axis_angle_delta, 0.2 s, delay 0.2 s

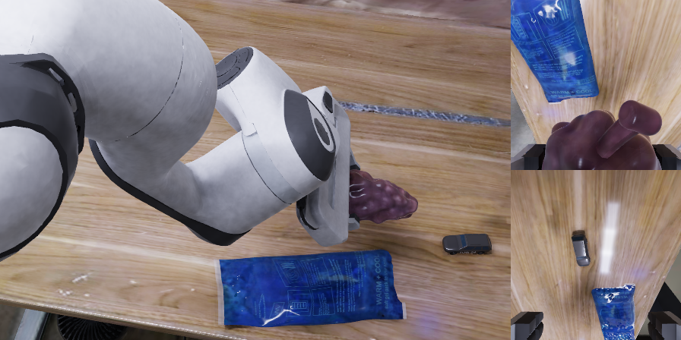R 478 -292 178, -2 49 -87, -100 -7 -1, 77. L 472 -66 156, 4 -58 -81, 100 6 1, 71. Camera -14 -14 884, 57 10 -82, 17 -99 0

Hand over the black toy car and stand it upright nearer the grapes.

right position: 3.9 -1.7 -10.8; rotation: 0.09 0.16 0.98 7.1; gripper: 7.8
left position: 0.2 14.1 0.1; rotation: 0.19 0.45 -0.87 0.9; gripper: 3.0
